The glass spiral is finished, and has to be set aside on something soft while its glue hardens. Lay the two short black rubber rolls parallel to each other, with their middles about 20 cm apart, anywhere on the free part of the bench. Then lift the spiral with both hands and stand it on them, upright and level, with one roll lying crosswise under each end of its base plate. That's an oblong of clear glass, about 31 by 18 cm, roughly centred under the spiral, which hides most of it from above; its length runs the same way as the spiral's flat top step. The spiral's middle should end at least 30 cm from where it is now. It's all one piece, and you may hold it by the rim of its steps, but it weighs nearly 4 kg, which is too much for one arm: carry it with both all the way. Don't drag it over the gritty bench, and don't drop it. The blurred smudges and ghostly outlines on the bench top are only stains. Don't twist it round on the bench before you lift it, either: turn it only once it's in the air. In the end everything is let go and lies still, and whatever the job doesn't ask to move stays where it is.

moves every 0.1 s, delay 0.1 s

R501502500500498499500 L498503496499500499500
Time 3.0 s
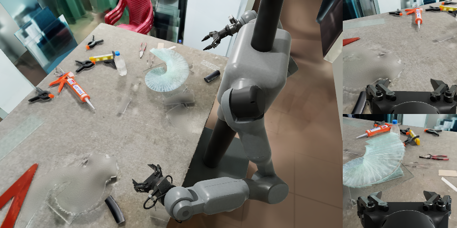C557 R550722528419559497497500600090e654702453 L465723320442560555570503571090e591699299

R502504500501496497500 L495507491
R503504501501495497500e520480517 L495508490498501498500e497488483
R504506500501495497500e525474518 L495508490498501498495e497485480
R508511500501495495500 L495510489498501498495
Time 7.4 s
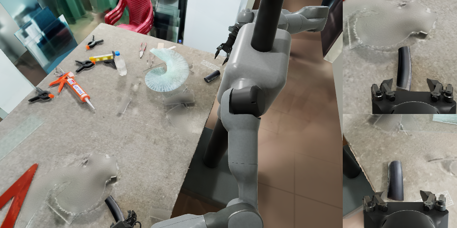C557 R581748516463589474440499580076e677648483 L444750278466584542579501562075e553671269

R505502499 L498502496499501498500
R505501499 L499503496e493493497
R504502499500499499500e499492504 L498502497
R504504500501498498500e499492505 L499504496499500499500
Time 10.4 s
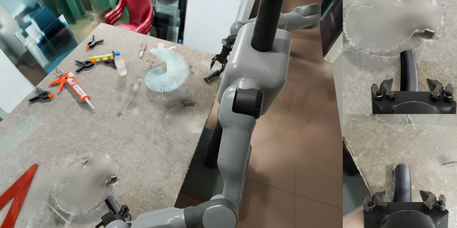C557 R575764507468591475438500578076e672650490 L433764286470587540581500559075e539674273

R496507498 L497508504
R496506499 L498507503
R496505499 L498506503
R497505499 L498506503
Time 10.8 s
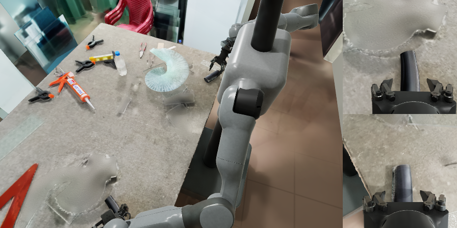C557 R574766506468591475438500578076e671651491 L432767288470587540580500559075e537676274

R498504499 L499504502
R498504500 L499504501
R497504501 L499505501
R497504500 L499506502
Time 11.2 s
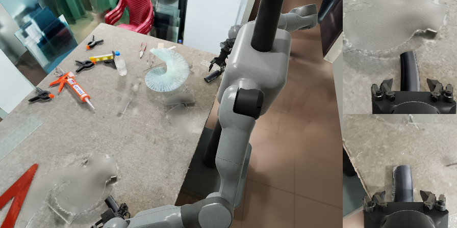C557 R573768505468591475438500578076e671652492 L431768289470587540580500559075e536677275

R498504500 L499505502
R498505500 L498505502
R497505500 L498505502
R497504500 L499505502
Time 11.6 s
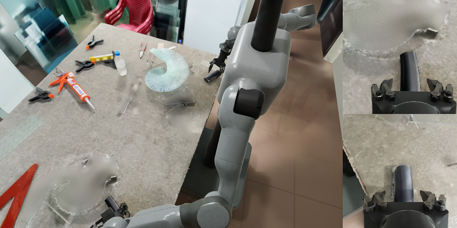C557 R573770504468591475438500578076e670653493 L431770290470587540580500559075e536678276

R498504500 L499505502
R498505500 L499505502
R498504500 L499505501
R498502501500500500460 L500503500500500500460
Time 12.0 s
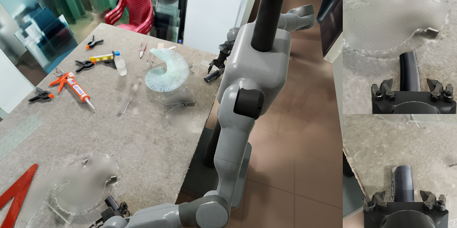C557 R572772504468591475438500578076e669653494 L430771290470587540580500559075e535679277

R499500501500500500460 L500501500500500500460
R499500501500500500460 L500501500500500500460
R499500501500500500460 L500501500500500500460
R499500501500500500461 L500501500500500500465
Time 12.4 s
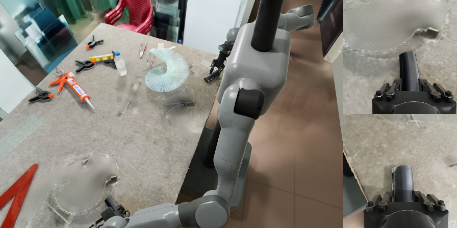C557 R572772504468591475438500578039e669654494 L430772290470587540581500559035e535679277

R500500501500500500461e501504497 L501501500500500500467
R500500500500500500461e501504497 L501501500500500500467
L500500500500500500467
hold
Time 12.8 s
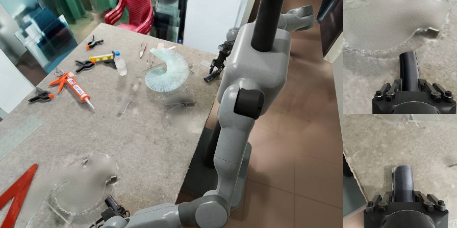C557 R571772504468591475438500578040e669654494 L430772290470587540580500559034e535679277

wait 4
R499494499 L500496502
R499488498 L501492504
R498484498 L500488505
R499487498 L499489505
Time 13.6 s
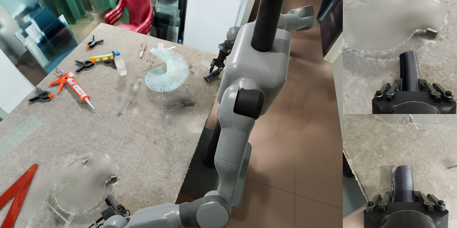C557 R571769504468591475438500578040e670654493 L430770291470587540580500560034e535679276

R497488497 L500492506500502500490
R497488495 L501494507
R495487494 L500494507500503500490
R496487493 L500495508501504501490
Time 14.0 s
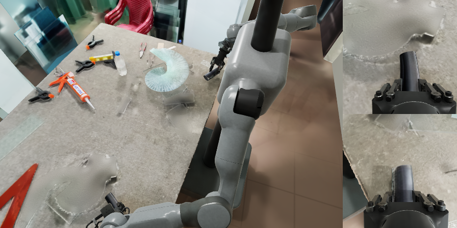C557 R570764502468592475438500578040e671653492 L431768293471587541582500558034e536677275

R495486493 L500494508500504501490
R495486493 L501494508500503500490
R496489495 L501495506500503500490
R496490494 L501497506500503500490
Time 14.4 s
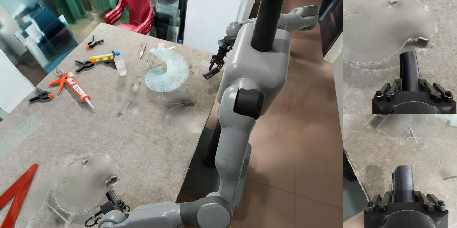C557 R568759500468591475438500578040e672652491 L431766296473586542584500554034e536677275

R494490493 L501497508500504500490
R493489491 L500496509500505501490
R492489491 L500495509500505501490
R492489491 L501496509500505500490
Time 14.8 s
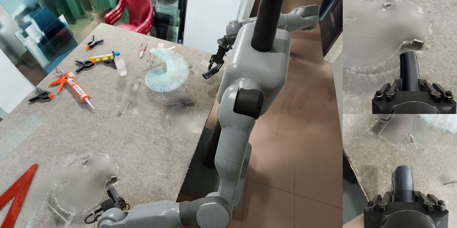C557 R566755497468592475438500579040e672652491 L432765299475586544587500549034e535676275

R492489491 L500496509500505501490
R492488491499500501490 L500496509500504501490
R492489492 L501496508500504500490
R491491493 L502497508500504500490
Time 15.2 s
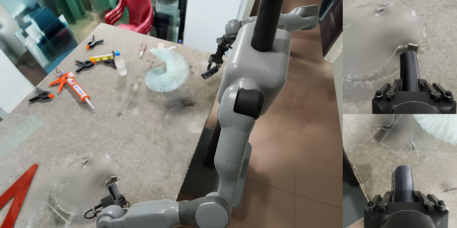C557 R563751494468591475438500579040e672652491 L433764303478586545590500544034e535676275

R490491491499500501490 L501496508500504501490
R489490490 L501497509500505501490
R490491491499500501490 L502498509500505500490
R490491490498500501490 L502497509500504500490
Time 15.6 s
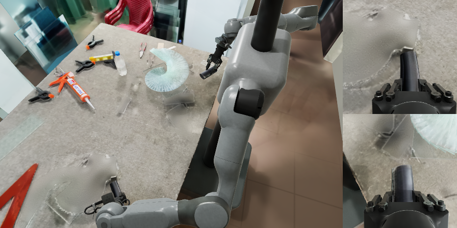C557 R560748490467591474439501579040e671653491 L434763306480586547592500539034e534675275

R490491490 L501496509500504501490
R489491490499500501490 L501496509500505501490
R490492490 L502498508500505500490
R490493491499500501490 L501497508500504500490
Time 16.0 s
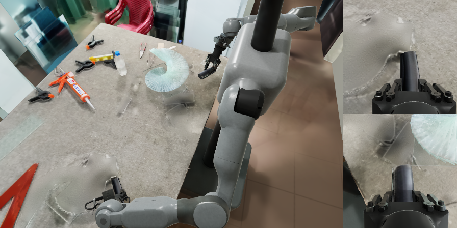C557 R557745486466590472440502580040e670654493 L435762309483586548594500533034e533675275

R489493490498500501490 L501497508500504501490
R488494490498500502490e494495510 L502497509500505501490
R488494490e494494511 L502498509500505500490
R492495489499500500490 L502497510500504500490
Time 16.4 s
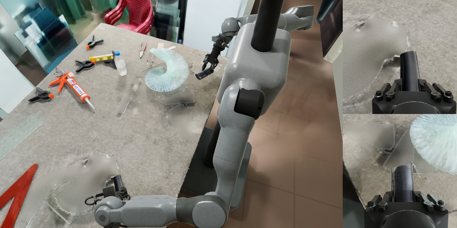C557 R552743483464589470441503581040e668654495 L436761312486586549596501527034e533675275

R490494489498500501490 L501497510500504501490e497493497
R488493490 L502498509500505501490e496492497
R490494491499500501490e492494512 L503498507500505500490
R489494490499500501490e491492514 L502497509501504500490
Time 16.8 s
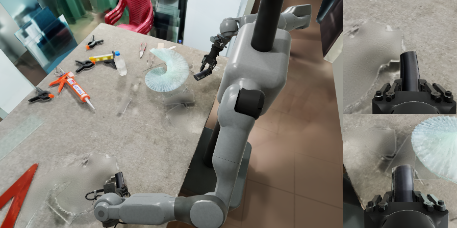C557 R548740479463587469442505581040e666654498 L437761316488586550598501521033e531673275

R491497490499500500490 L501497510500504501490
R489496490 L502498510500504501490
R488495490499500501490 L503498510500505501490
R488495490498500501490e488492516 L503498510500505500490e495494499
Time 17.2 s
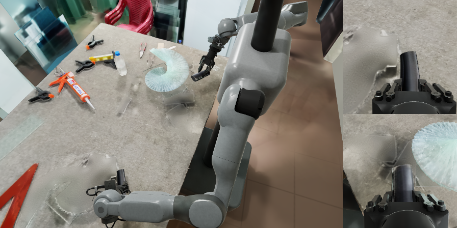C557 R545739475462587468443506582040e663653502 L438760319491586551599502516033e530673275

R488495489e487488518 L502498510500505500490e495493499
R490497490499499500490 L501497509500504501490
R491497490 L502498509500504501490
R489497491e486490516 L503498509500504500490
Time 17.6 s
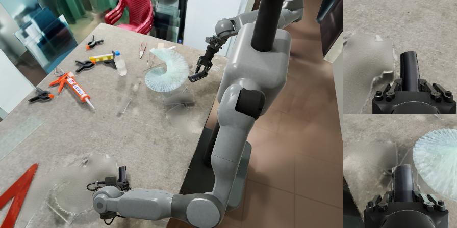C557 R540737471461586466444507582040e658651508 L439760323494586551600502510033e529672275

R488497490500500501490e483486519 L503498509500504500490
R490498489 L502498511501505501490
R491499489 L503498511500505501490
R490498489499499500490 L503498510500504500490e495494499
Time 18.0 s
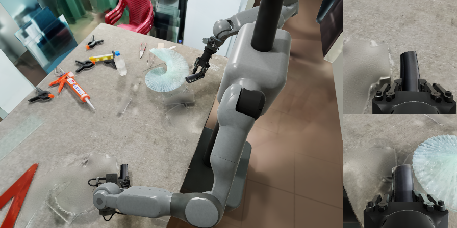C557 R535736468460585466445507583040e652648514 L441759326496586552600502504033e528672275

R489498490 L503498511500504500490e494493499
R488498491e476485518 L502498509500505501490
R489498492500500500490e475482518 L503498509500505501490
R491499491 L503498509500504500490
